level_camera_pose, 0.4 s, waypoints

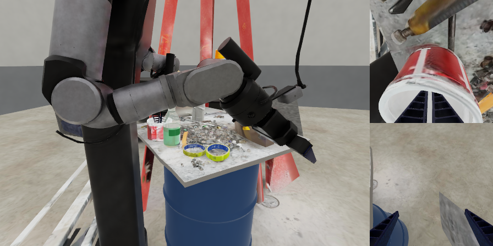R 276 209 453, 78 60 16, 22 -2 -98, 103. L -113 276 815, -12 99 -12, 93 15 33, 9. Camera 314, 0 29 96, 100 0 0
R569552363578560516522498402103 L472569454488599488593515533009

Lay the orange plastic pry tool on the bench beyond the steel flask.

L472570453489599488593514533024
